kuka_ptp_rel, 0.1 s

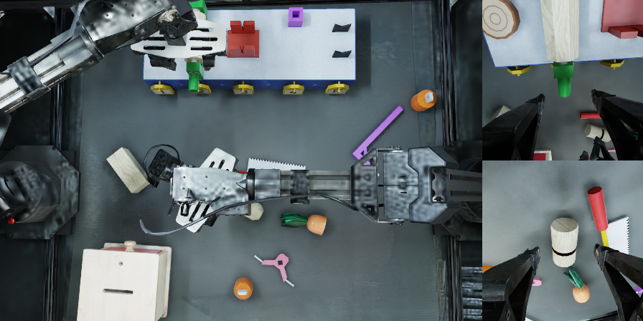R joints -1 44 -39 4 93 29, -10 45 78, -8 -15 -99, 87 -49 1, 58. L joints 33 17 -13 -1 85 -56, 229 98 169, -1 1 -100, -3 -100 -1, 50. Camera -5 -37 868, 8 6 -99, 0 -100 -6

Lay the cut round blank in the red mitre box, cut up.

R: PTP_REL {A1 0.08, A2 -0.02, A3 0.48, A4 -0.04, A5 -0.48, A6 -0.09}
R: GRIP(58.7)
L: PTP_REL {A1 0.04, A2 0.01, A3 0.05, A4 0.00, A5 -0.07, A6 0.04}
L: GRIP(49.9)
